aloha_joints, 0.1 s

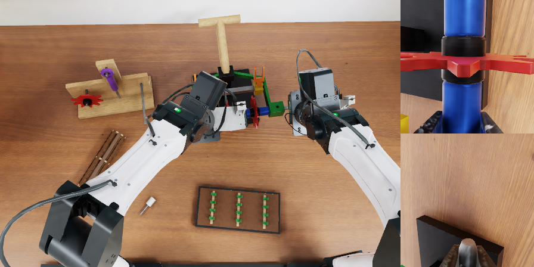R joints 11 90 61 -27 7 93, 396 -187 129, 57 -1 -82, -81 -11 -57, 10. L joints -31 99 73 -34 -2 55, 368 25 129, 44 -25 -86, -90 -12 -42, 22. Camera 25 41 881, 37 2 -93, 0 -100 -2
[-0.548, 1.723, 1.276, -0.594, -0.027, 0.952, 0.24, 0.196, 1.579, 1.071, -0.470, 0.127, 1.629, 0.11]

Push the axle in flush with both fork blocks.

[-0.548, 1.723, 1.276, -0.594, -0.027, 0.952, 0.12, 0.203, 1.567, 1.075, -0.474, -0.004, 1.625, 0.00]
